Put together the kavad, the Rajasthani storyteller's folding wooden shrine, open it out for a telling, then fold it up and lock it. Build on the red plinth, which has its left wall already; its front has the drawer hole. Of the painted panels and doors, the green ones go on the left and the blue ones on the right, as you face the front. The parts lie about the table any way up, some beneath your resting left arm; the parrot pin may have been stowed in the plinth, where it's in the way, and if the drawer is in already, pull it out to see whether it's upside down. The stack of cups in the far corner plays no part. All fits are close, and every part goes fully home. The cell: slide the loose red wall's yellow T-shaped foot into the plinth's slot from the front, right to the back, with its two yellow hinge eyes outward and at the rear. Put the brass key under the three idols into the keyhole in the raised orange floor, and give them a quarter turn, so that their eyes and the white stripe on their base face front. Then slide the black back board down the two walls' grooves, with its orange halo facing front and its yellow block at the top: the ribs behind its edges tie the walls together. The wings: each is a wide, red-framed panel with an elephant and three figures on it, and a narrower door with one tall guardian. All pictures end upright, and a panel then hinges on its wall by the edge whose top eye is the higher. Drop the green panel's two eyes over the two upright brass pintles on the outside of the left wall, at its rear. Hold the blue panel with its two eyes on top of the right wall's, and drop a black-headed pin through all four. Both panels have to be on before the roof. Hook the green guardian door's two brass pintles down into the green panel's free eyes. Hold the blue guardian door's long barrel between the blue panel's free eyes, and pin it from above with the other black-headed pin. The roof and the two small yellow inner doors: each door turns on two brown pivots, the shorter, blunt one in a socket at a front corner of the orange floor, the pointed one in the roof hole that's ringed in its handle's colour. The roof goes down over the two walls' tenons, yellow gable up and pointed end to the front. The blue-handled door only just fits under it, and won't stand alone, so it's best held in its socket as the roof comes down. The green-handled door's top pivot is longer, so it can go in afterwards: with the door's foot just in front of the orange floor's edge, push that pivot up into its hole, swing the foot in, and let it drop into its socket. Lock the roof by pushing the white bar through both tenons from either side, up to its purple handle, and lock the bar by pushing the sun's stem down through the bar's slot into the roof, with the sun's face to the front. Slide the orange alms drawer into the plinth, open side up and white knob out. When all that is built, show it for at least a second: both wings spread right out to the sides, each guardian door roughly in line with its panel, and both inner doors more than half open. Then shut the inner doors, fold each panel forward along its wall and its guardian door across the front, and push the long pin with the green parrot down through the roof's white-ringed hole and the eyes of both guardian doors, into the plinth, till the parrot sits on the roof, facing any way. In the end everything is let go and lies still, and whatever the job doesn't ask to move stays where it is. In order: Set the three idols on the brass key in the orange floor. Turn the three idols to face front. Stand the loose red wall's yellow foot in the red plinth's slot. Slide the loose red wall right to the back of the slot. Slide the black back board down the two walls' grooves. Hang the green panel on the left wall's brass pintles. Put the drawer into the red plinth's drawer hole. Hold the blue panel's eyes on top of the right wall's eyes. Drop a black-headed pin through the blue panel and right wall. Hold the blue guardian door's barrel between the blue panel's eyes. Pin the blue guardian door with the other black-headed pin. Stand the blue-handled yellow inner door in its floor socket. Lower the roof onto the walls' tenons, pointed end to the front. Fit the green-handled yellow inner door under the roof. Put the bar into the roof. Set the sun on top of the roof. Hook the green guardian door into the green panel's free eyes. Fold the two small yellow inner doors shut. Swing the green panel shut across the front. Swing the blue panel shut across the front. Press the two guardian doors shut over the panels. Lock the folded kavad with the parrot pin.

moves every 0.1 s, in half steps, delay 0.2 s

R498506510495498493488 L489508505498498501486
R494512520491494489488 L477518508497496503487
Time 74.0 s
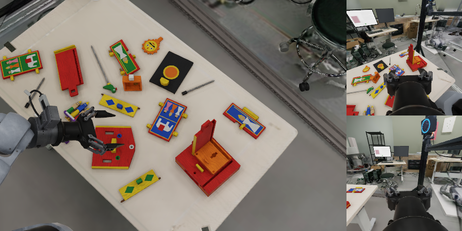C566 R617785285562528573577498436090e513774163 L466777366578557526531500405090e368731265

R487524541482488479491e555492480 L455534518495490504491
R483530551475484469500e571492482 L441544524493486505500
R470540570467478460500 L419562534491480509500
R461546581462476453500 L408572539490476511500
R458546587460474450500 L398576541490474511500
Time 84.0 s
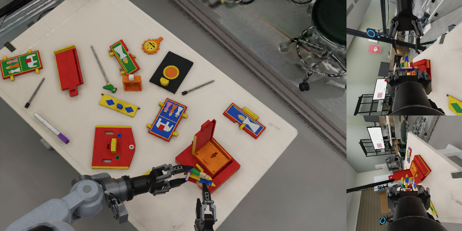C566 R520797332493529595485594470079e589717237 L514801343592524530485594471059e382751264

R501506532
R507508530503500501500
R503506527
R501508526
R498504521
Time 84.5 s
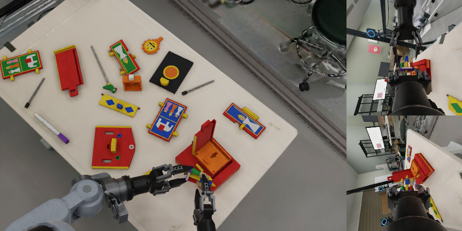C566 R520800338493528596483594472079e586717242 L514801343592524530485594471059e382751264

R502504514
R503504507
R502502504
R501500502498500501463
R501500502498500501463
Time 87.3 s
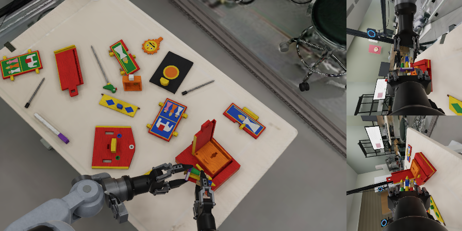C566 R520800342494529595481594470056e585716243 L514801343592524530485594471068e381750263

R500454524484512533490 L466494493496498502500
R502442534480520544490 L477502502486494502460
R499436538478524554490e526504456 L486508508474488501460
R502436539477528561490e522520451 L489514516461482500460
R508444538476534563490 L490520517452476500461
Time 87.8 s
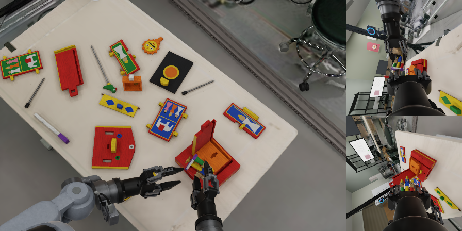C566 R520790348495544590448575460056e589713239 L507801342591528532486590460038e379747261

R508448538479534562490 L492522526444472497473
R511454535481536561490 L496522530437468495488
R519466533481538561490 L496522539436464493500
R516470532481538561490 L499518542436464489500
R520478530481542561490 L501516546438464488500
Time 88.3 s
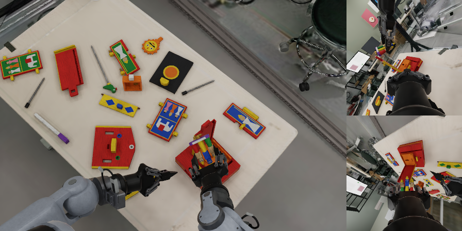C566 R523779357492559581407525473056e590720232 L505809347582546535505555417000e383751260

R520480530482544563490 L500514550441464489500
R517486528482544563490e480538504 L503508542451470489500
R520490526482546563490e479534507 L503506540463474490500
R518496525484546562490 L500504530475482493500e517516519
R518504521482546563490 L501500522485488496500e504506520
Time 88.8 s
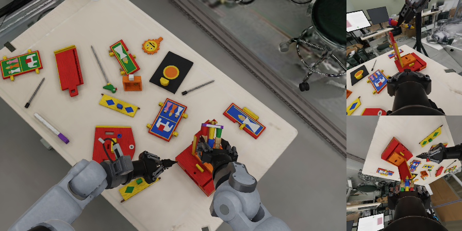C566 R529775363487567573406468512056e586731231 L505813356577555532534507406000e391759261

R516512517482544563490 L499502512494494501500
R516512517482546563490
R515520513482546563490
R510522513482544563490e478534495
R510530509480542564490e480530494
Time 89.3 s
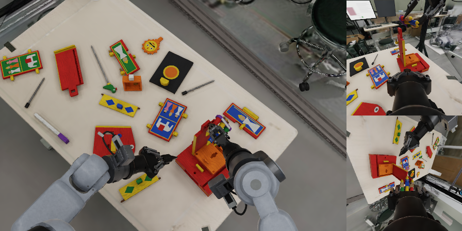C566 R533778367477568570450430552056e579742232 L505813359576557533539501408000e393761264

R512530508480542564490 Le488492512
R509538505478540564490 Le486490513
R507542501478540564490
R506546499476538565490e475532487
R501550497475536566490e478526490
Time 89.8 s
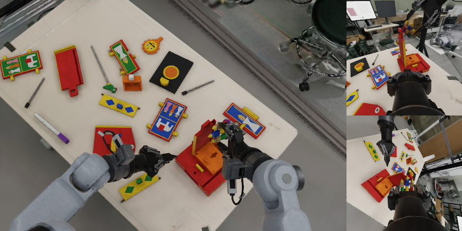C566 R534786368464564568516432572056e571751230 L506813359576557533539501408000e392760265

R508554499474534564490
R500558496475532566490
R499560492474526560490
R496560491476522554490e482514499
R498550495482516543490e495504502
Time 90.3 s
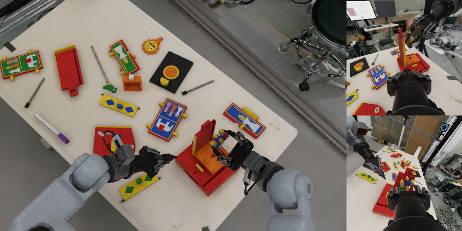C566 R533799367448554567565474571056e564758229 L506813359576556533539501408000e391760266

R502554490485512531490 Le492494508
R498540496492506517490 Le491494509
R497534497496502506490
R497516499e510492502
R497506499e513492501
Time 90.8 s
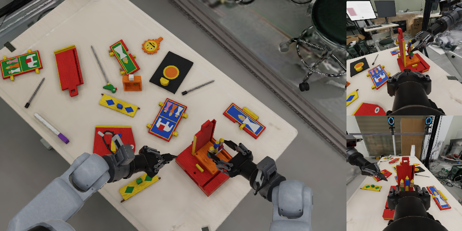C566 R532808366442547567575498566056e561760229 L506813359576556533539501408000e390759266

hold
hold
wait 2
R501506497
R501512497
R500516496498500501490
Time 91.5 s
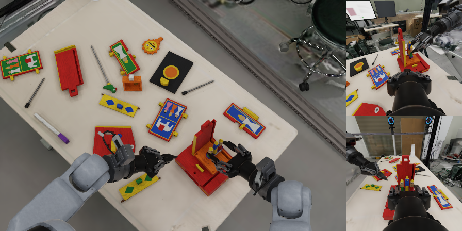C566 R532809366442547567575498566056e562759229 L506813359576556533539501408000e390759266

R498518495e512490503
R496512495e516486502
R503512497
R503506497
R503506497
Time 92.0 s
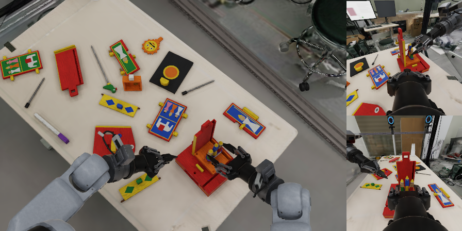C566 R532812365442547566575499566056e564758229 L506813359576556533539501408000e390759266

R498504496
R495504498e513490501
R496506500e515486504
R499506503
R503506501
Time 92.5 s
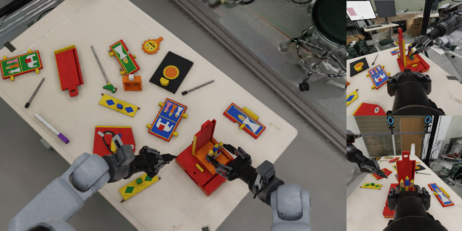C566 R532813365442547567575499566056e565757229 L506813359576556533539501408000e390759266

R504504500
R505502496
R503502492e516490497
R502504495e515488500
R497508499
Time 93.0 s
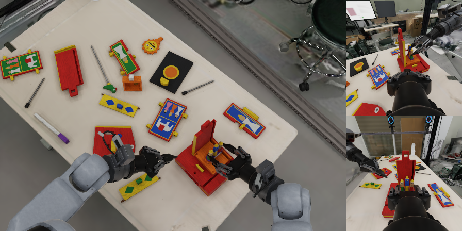C566 R532813365442547567575500566056e566756230 L506813359576556533539501408000e390759266

R498510501
R500508500
R499506498
R499504498
hold
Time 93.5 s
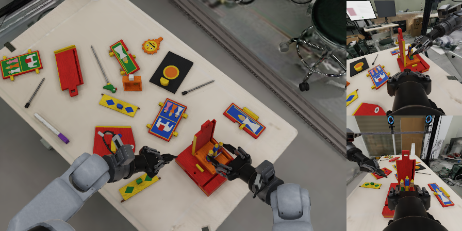C566 R532813365442547566575499566056e567755230 L506813359576556533539501408000e390759266

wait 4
R499504498
R499508498
R499510498
R499510498
R500506500500514500490e507508475
R500502500500530500490e503524448
R499500498499536498490
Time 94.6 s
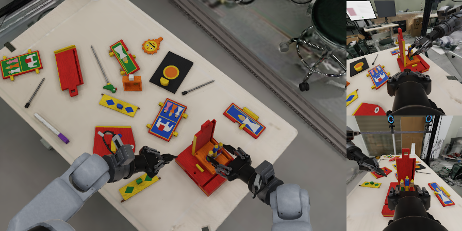C566 R532815365444547568577500563056e566757227 L506813359576556533539501408000e390759266

R499500498500538500490
R499500498500538500490
R499500498500538500490
R501500497501538502490
R501500497501538502490
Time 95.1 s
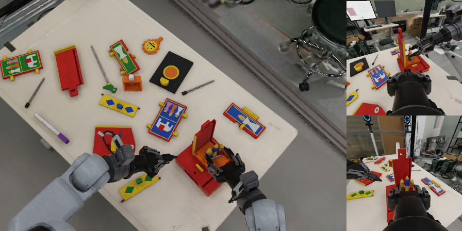C566 R533815366471548583594498534056e561765216 L506813359576556533539501408000e390759266

R499500498501538502490e460526483
R499502498500536500490e461520491
R499502498500536500490
R499502498499538503490
R499502498498522501490e471510504
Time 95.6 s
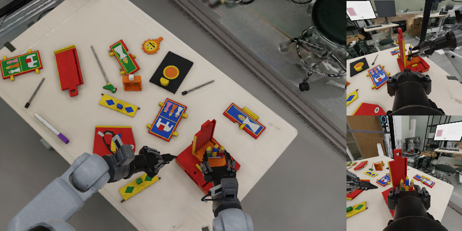C566 R533815366500547588600498501056e551772212 L506813359576556533539501408000e390759266

Re503498503
hold
hold
hold
R499502498501500502514
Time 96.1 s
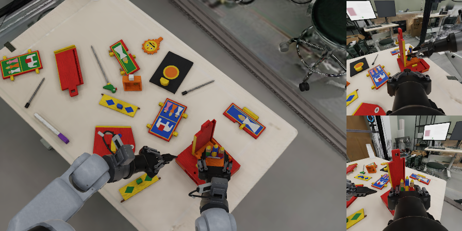C566 R533815366509548587600498491056e545774212 L506813359576556533539501408000e390759266

R499500498501500502514
R500500500500500500512
hold
R501496502
R501496502
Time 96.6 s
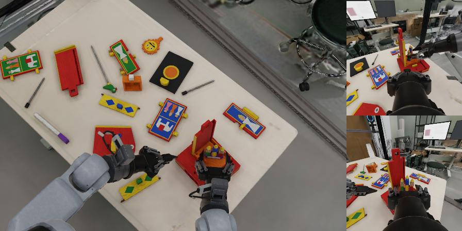C566 R533816365508548587600499491068e545774212 L506813359576556533539501408000e390759266

R501496502
R501496502
R501496502
R501496502
R501496502
R501496502
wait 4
R499494487
R498486475
R497484464
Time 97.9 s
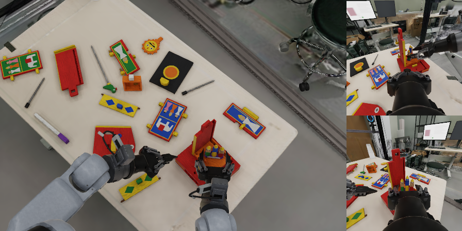C566 R533814365509548587600499491069e546774210 L506813359576556533539501408000e390759266

R495480463501500502500e535490469
R497486473509498509460e541488469 L502494499493494499500
R500488485517496514460 L502488499486488498500
R506500484523494523461 L512474497479478492500
R508506479530490528480 L517466495474470490500
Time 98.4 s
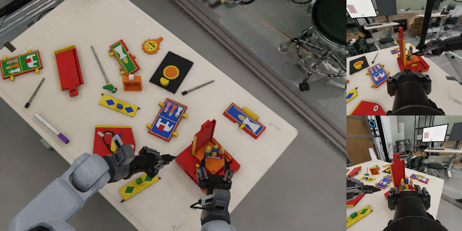C566 R533810358505542591600505492039e551773203 L505812359575558533543496410000e392760265

R519514470533488531492 L533470490477472493500e532520484
R521518462536486532500 L541476493482476495500e507508516
R520522456536486528500 L550494489492486501500
R519526454534486522500 L552506490499490507500
R517528451530488517500 L560518493505496515500e491496607
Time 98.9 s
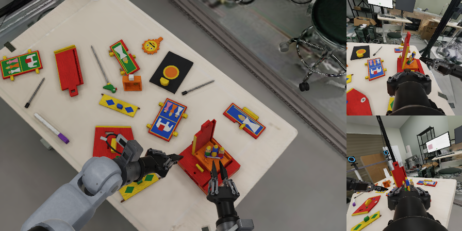C566 R533807352485507599594532512020e551773194 L512808358568562539563479425000e397764267

R517528451527488512500 L566526497508500523500e503496634
R512530442527490508500 L563532503510504526500
R512532438526492504500 L559538504510506526500
R507538436518496496500 L542540510508504518500
R507538436511500491500 L528540509504504509500e525492566
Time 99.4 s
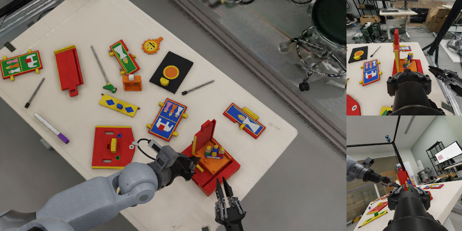C566 R535810339474476593588535534020e547775194 L526815359554571545567496426000e399763291

R499534439504506485500 L514530511e509484555
R496534443497510479500e480504441 L505516515
R487532451486512473500e482498414 L501508513
R491528460477516473500 L497504512e494476540
R485518472469514470500 L496500515e492468552
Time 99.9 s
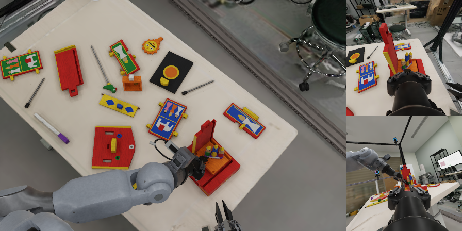C566 R535820325475481595594519528020e544775186 L530821362552572546566500425000e403761305

R477516484465512470500 L496500519
R476504495470508476500e488488444 L499502513
R478502499475504483500e486494464 L499502513e501476537
R490500502482504488500 L500502511e501470546
R495498502488502492500 L499502507
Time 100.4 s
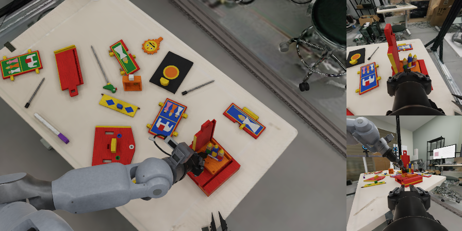C566 R532827321485515598599502515020e543772169 L529820365553572545566499425000e402756312

R496498500495500498500
R495500498 L499504498e502494510
R497504497 L492502492e494484516
R497504497 L485498485
R497504497 L490498487
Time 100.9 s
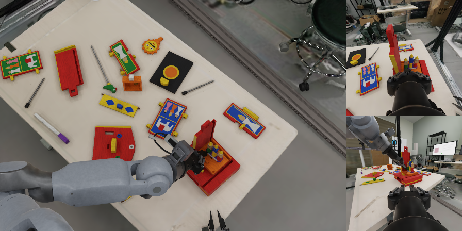C566 R532826321486520597599499514020e543771167 L529820365552572546566500425000e401753317

R497504497 L499498494
L500498500
hold
hold
hold
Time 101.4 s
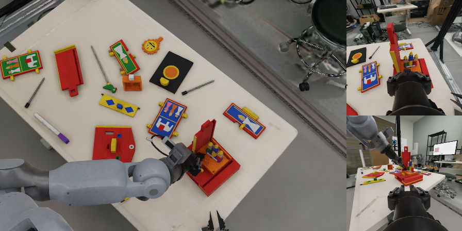C566 R531827321486520597599499514020e543771167 L527820364552572546566500425000e400751319

L507500506
L511502510
L511504510
L510504507e512486527
L506504504e508484527
L502502505
L493500494
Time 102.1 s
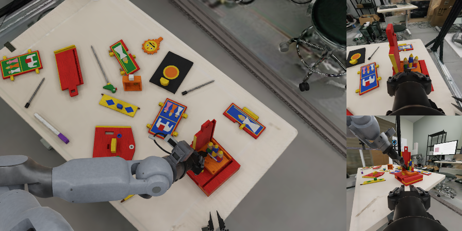C566 R531827321486520597599499514020e543771167 L529820366552572546566500425000e401750321

L484498488
L488498488
L498498495e500492509
Le502494510
hold
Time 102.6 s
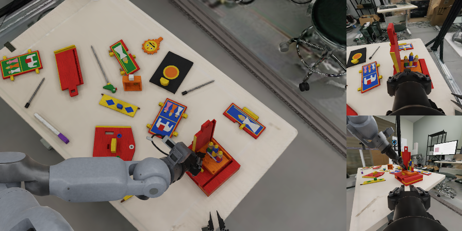C566 R531827321486520597599499514020e543771167 L527820364552572546566500425000e400748322

hold
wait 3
L490494493
L482486484
L470476481497498499500
L464468483494496496500
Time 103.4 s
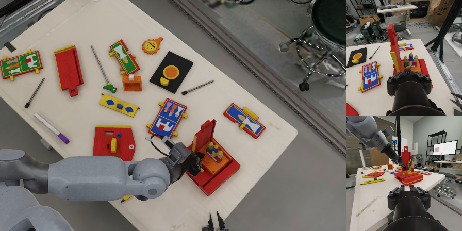C566 R531827321486520597599499514020e543771167 L526819363552572546566500425000e397744323

L450452496487492490500e446422517
L438442503480488485500e435392522
L436440513482488484500
L437450511485490485500
L448462510489494490500
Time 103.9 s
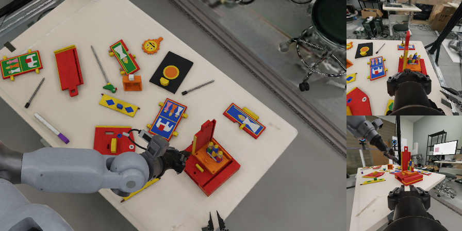C566 R531827321486520597599499514020e543771167 L515809362555573541571485431000e388728326

L458474508493498494500
L465480505495498493500
L468486501496498495500e462492458
L464486503496498495500
L465480509497496493500
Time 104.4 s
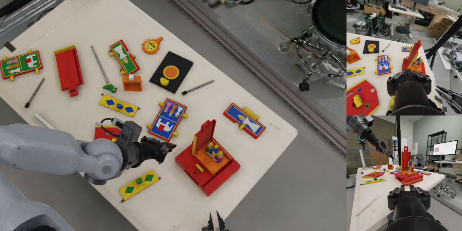C566 R531827321486520597599499514020e543771167 L503800363560571537572472436000e380701328

L456474515498496490500
L445472514497496488500
L421470520501498488500
L408470524508500488500
L397480528516502491500
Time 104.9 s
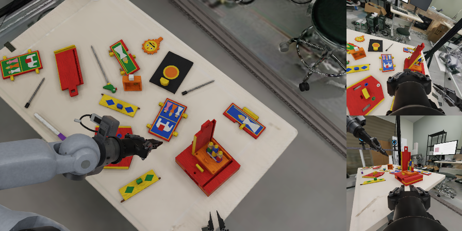C566 R531827321486520597599499514020e543771167 L491793365567566535569464437000e367706305

L396488527522504495500
L394500527533508501500
L394508527540510506500
L396520527545510513500
L399526525551512517500e497508453
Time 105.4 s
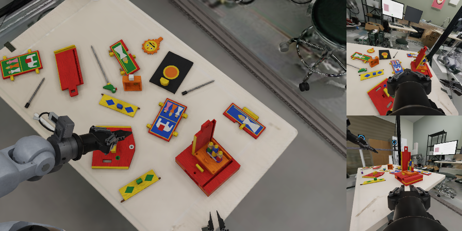C566 R531827321486520597599499514020e543771167 L468789371573552545562478425000e360703283

L408534525553512525500e499518463
L413538532555510530500
L427536532552510534500
L431540531549508537500
L440536533546508541500
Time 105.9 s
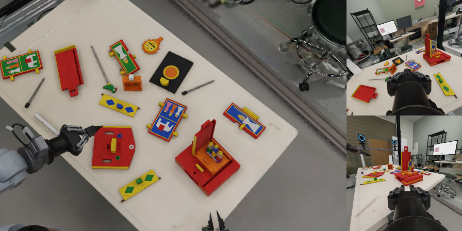C566 R531827321486520597599499514020e543771167 L447796378568542560550532420000e360706275

L444538536545506543500
L446536541544506550500e508538494
L447540543544506555500
L450534551541506558540
L453540552537506563540
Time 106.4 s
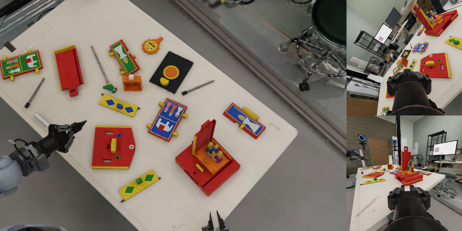C566 R531827321486520597599499514020e543771167 L434804387557540571523575439000e361712275

L460534557531508565540
L460536557527508567540
L464532562523508571540
L465534564516508571537
L472528569511508569522
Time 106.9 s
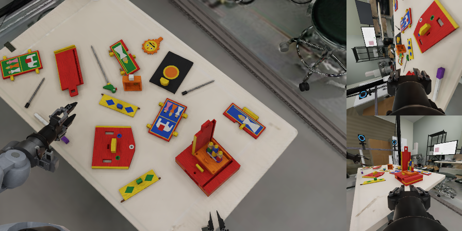C566 R531827321486520597599499514020e543771167 L421814403534546582463587467067e364714289

L470528570507508571509
L476526574500510570500
L476526579496508570500e551478615
L477520582493506564500e557490599
L478518580489504555500
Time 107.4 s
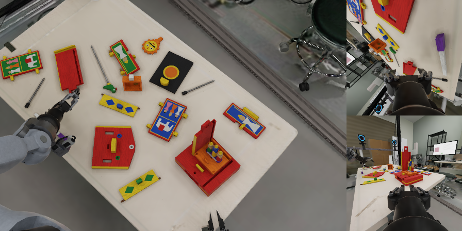C566 R531827321486520597599499514020e543771167 L414821422507557582416547475089e371710314

L484514573492504541500
L485514566493502529500
L486520543495498513500
L491514535
L491510515
